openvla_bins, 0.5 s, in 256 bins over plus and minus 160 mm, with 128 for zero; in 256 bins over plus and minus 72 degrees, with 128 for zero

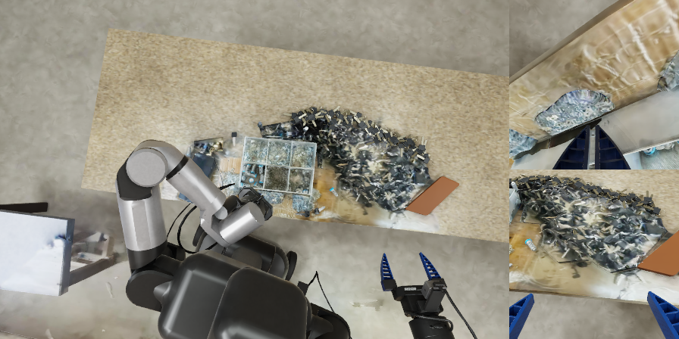R 430 258 843, -3 -77 63, 100 -2 2, 102. L 22 90 983, 23 -18 96, -76 -65 6, 4. Camera 1034, 0 -8 -100

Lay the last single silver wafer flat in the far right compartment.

128 128 128 128 128 128 255 162 97 98 128 127 117 0
